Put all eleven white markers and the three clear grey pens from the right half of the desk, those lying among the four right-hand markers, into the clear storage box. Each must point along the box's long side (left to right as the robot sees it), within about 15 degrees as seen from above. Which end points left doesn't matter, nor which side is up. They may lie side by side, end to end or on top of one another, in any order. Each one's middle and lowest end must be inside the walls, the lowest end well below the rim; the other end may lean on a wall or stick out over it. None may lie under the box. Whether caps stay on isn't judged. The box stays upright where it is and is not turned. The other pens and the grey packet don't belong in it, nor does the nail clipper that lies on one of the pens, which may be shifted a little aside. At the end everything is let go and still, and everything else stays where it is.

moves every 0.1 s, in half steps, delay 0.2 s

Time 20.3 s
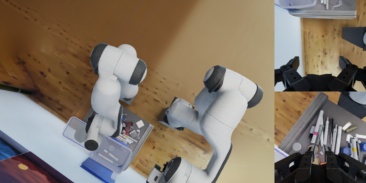C581 R433790248494594535600507499019e481650301 L532739175498600496552504585085e593658281

R485534529497528492500
R493538520495518493500
R496540517493514496500
R496538517493510496500
R492532515493508499500
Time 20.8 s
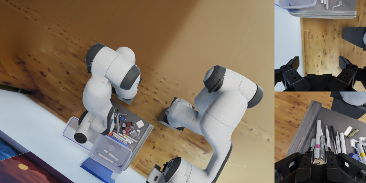C581 R430796256506593536598501481019e476650299 L532739175498600496552504585085e593658281

R489526512493506499500
R489518504494504500500
R487516502494502500500
R486516501495502503500
R486518504495500503500
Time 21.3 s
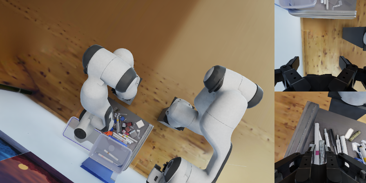C581 R431800260509593536597499477019e473650297 L532739175498600496552504585085e593658281

R486520507495500503500
R485520505
R485514502
R484510497
R483506496
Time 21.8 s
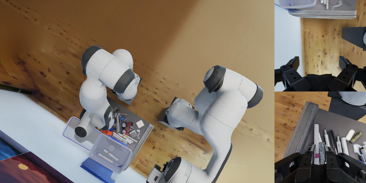C581 R432802262509593535597499477019e472650296 L532739175498600496552504585085e593658281

R484506494
R484506494
R487506497
R491504498
R496502499
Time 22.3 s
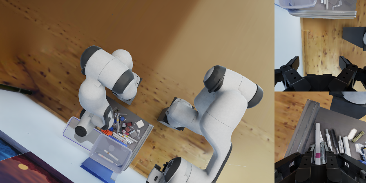C581 R430803261508594534597500477019e471650296 L532739175498600496552504585085e593658281

hold
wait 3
R502500513
R505500525
R508508536
R507512541
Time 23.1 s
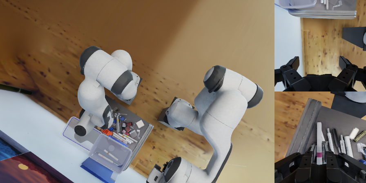C581 R430803262508594533597500477019e470650296 L532739175498600496552504585085e593658281

R507514538
R505510528
R503510521
R501512514
R501514511
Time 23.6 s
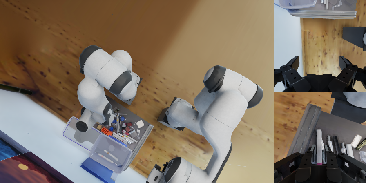C581 R431806267508594534597500477019e469650296 L532739175498600496552504585085e593658281

R503514508
R503514508
R503514505
R502512507
R502512507
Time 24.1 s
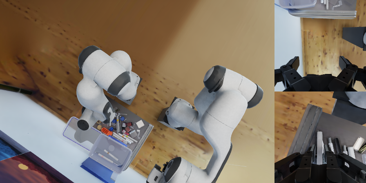C581 R431808269507594533597500478019e468650295 L532739175498600496552504585085e593658281

R502510504
R502506504
R502504504
hold
hold
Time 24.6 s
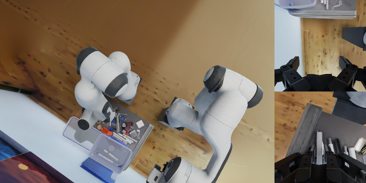C581 R431809269508594533597500477019e466651294 L532739175498600496552504585085e593658281

hold
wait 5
R500500500500498500481
R500500500500498500481
R500500500500498500484
R501500498500500500487
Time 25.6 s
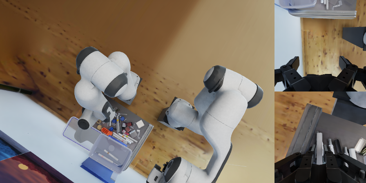C581 R431810270508594533597500477013e466651294 L532739175498600496552504585085e593658281

R501500498500500500487
R501500498500500500487
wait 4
R501488498
R501474498
R502448494500498500490
R502422489500494500490
R507404458500478503490
R512396428499464507490
R522396405498454509490
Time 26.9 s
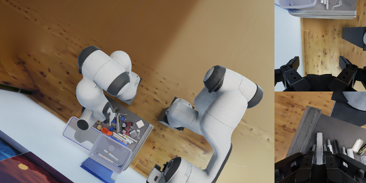C581 R431804267507593535598500482013e472650297 L532739175498600496552504585085e593658281

R530400396498450509490
R531410400498450506490
R531416407499454504490
R525432432499464502490
R521444452500474500490
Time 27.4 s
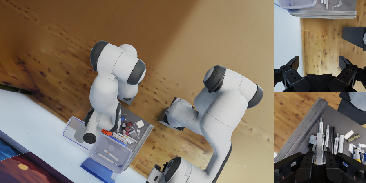C581 R434790249490594534599507511013e482650303 L532739175498600496552504585085e593658281

R515458476500484497490
R512468492500490497490
R510472501500494497490
R510474504
R510474504
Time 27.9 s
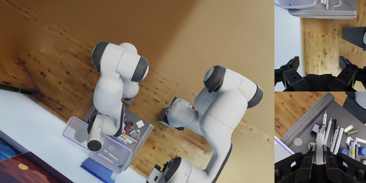C581 R435788244486594532598508519013e484650304 L532739175498600496552504585085e593658281

R510474504
R510476501
R508480499
R506488500
R503496500
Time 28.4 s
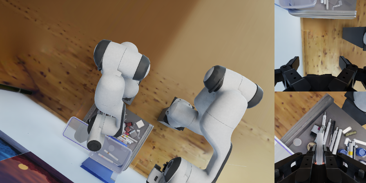C581 R436785244487594533598506521013e485650306 L532739175498600496552504585085e593658281

R502504501
R502508504
R502510504
R500508503
R500506500
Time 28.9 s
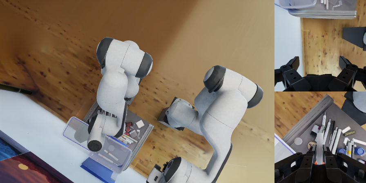C581 R437784244487594532598507521013e487650308 L532739175498600496552504585085e593658281

R500504497
R498504496
R498504496
R498504496
R500504484500496500490
R504504474499492502490
R511502448500480503490
R515502422500472506490
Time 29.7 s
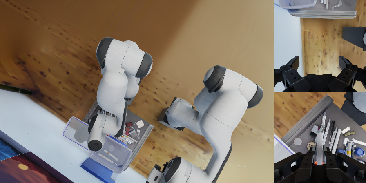C581 R437784244486594531597507522013e487650307 L532739175498600496552504585085e593658281

R515502425502472504490
R513502416503470505490
R511504409502466507490
R508506409502466507490
R512506401502464507490
